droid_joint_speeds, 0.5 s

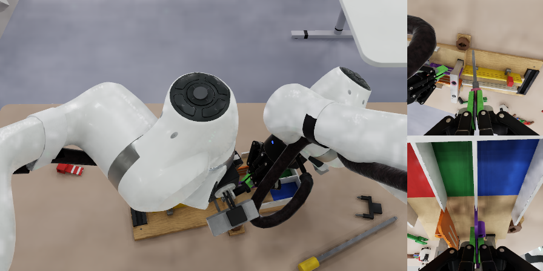R joints -91 -15 117 -125 57 127 70, 461 -60 55, -10 49 -86, -98 -21 0, 4. L joints -27 -14 -20 -128 6 127 105, 379 31 181, 24 -4 -97, -44 89 -14, 6. Camera -13 47 836, 62 -1 -79, -2 -100 0

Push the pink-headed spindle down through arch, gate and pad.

[0.00, 0.00, 0.00, 0.00, 0.00, 0.00, 0.00, 1.00, 0.06, 0.27, -0.37, 0.19, 1.43, -0.07, -0.60, 1.00]
